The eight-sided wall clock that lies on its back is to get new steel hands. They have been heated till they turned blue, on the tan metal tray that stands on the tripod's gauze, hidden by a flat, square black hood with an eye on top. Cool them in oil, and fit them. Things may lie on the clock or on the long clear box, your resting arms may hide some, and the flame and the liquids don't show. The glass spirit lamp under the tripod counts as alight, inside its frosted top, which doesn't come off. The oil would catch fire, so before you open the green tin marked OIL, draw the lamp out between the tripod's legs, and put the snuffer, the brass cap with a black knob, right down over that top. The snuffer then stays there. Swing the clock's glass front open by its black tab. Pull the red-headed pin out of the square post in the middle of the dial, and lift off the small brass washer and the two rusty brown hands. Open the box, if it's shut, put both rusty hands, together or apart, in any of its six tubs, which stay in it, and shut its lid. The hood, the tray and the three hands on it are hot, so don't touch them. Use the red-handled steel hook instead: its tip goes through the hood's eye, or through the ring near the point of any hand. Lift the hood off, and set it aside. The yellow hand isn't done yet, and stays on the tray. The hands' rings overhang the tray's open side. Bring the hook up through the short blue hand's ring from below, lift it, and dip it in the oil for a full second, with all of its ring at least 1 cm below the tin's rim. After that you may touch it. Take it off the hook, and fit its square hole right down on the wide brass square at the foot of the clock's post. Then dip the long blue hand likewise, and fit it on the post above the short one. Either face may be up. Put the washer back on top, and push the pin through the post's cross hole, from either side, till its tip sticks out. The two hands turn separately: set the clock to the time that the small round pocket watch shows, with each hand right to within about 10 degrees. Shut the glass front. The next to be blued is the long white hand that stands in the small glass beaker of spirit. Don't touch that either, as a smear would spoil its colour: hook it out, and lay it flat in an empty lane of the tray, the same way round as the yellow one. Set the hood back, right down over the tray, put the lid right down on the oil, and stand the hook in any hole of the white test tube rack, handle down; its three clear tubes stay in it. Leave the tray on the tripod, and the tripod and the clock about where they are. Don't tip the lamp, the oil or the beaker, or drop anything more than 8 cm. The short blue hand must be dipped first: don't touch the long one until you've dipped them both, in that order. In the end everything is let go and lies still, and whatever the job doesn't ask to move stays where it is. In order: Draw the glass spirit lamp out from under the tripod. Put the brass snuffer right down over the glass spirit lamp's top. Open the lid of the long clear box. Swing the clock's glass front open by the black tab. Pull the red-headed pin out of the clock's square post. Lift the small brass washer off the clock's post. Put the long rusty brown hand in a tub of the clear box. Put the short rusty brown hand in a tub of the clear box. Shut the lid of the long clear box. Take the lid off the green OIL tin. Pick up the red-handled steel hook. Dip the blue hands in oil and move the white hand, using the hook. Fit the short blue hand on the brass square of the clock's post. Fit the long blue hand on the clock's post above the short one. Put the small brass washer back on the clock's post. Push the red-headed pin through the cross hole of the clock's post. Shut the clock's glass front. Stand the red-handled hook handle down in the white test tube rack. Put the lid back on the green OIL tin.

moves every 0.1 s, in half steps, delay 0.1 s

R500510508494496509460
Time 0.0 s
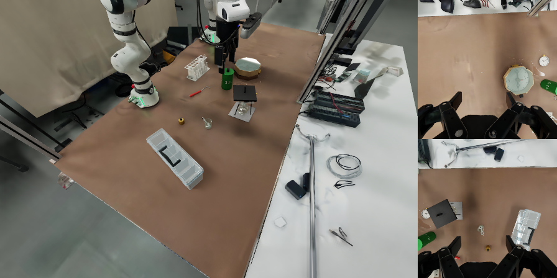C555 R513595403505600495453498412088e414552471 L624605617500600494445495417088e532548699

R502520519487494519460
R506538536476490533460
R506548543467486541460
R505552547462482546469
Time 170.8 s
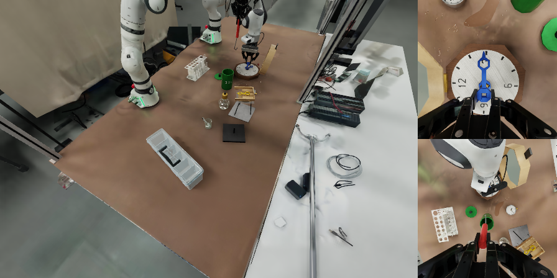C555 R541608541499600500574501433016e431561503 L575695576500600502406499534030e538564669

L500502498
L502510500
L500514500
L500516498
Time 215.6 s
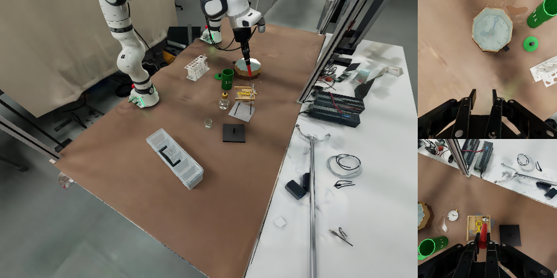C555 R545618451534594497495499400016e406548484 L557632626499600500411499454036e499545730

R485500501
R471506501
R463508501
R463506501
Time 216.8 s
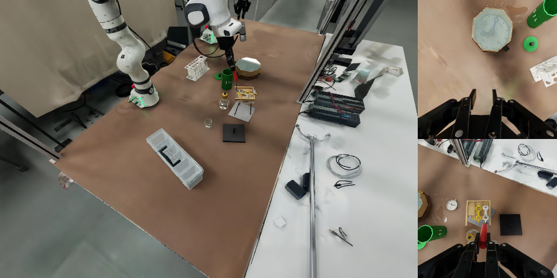C555 R526628452534594497495499400016e390545484 L557632626499600500411499454036e499545730

R482538500
R486534499
R492530498
R494528499
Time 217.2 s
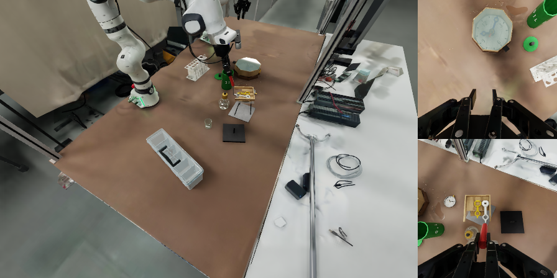C555 R523635452534594497495499400016e389545484 L557632626499600500411499454036e499545730

R498524500
R498522500
R500512500
R500504500
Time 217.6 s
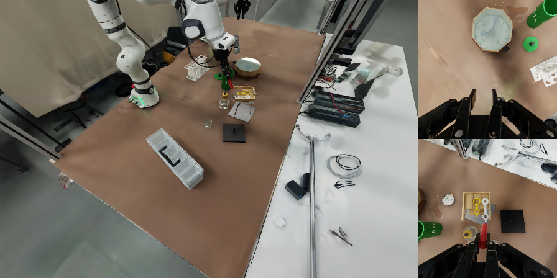C555 R523639452534594497495498400016e390545484 L557632626499600500411499454036e499545730

R506500499
R511500498
R515502497
R515502499
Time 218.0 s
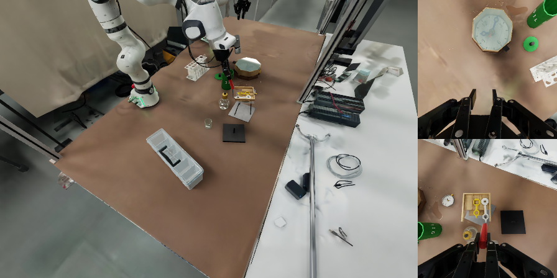C555 R525639452534594497495498400016e391545484 L557632626499600500411499454036e499545730

R515500499
R515500499
R508500500
hold
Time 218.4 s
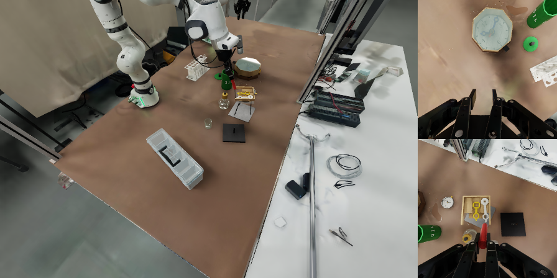C555 R527639452534594497495498400016e394545484 L557632626499600500411499454036e499545730

R496500501
R489500502
R489508502
R492512500
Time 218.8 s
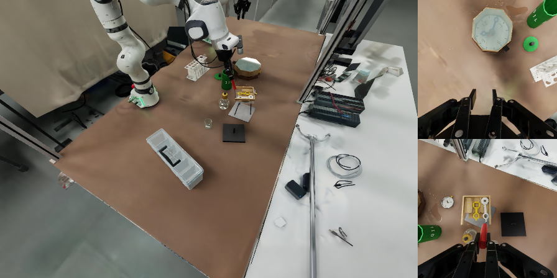C555 R526640452534594497495499400016e394545484 L557632626499600500411499454036e499545730

R498516500
R500516500
R500510500
hold
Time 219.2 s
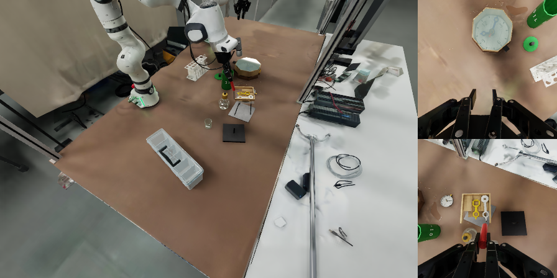C555 R526642452534594497495499400016e393545484 L557632626499600500411499454036e499545730

R481500502
R462500503
R448500504
R449500500
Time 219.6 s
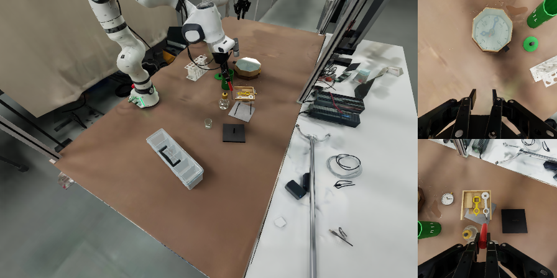C555 R520642453534594498495499400016e389545484 L557632626499600500411499454036e499545730

R467476500
R482450500
R490438500
R490448500
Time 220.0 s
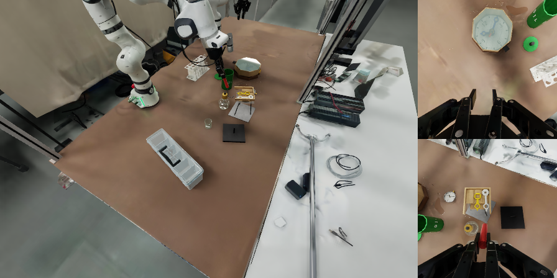C555 R515634453535594498496499400016e381545485 L557632626499600500411499454036e499545730

R496478499
R498496500
R499506498
hold
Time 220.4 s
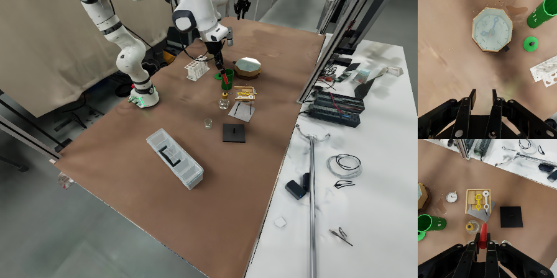C555 R515631453534594498496499400016e379545485 L557632626499600500411499454036e499545730

hold
hold
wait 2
R500478484501500502490
R501456469501500504490
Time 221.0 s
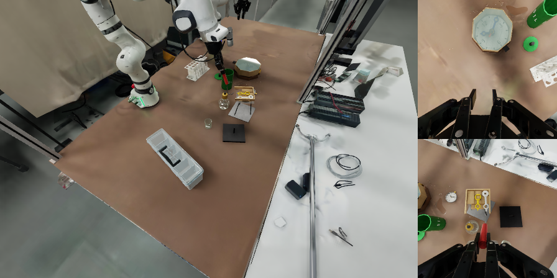C555 R515630452534594497495499400016e380545485 L557632626499600500411499454036e499545730

R501446436501498513490
R504454417502498517490
R508500401504500519490
R510536408504498519490
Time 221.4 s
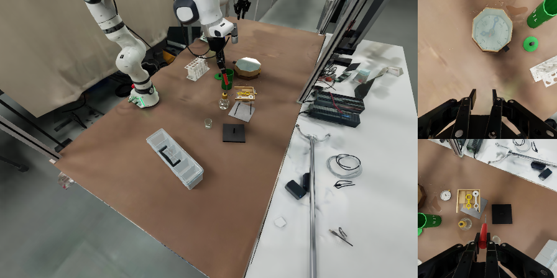C555 R515622435524597498495499400016e389545483 L557632626499600500411499454036e499545730

R507572421502498517490
R509578430503500513490
R505586446502500509490
R505592452502498507490
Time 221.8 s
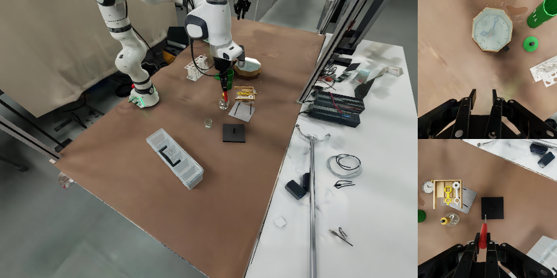C555 R516639419513599499495499400016e405548479 L557632626499600500411499454036e499545730

R507592465501498506490
R508588467501500504490
R513564481
R516544492502498500490
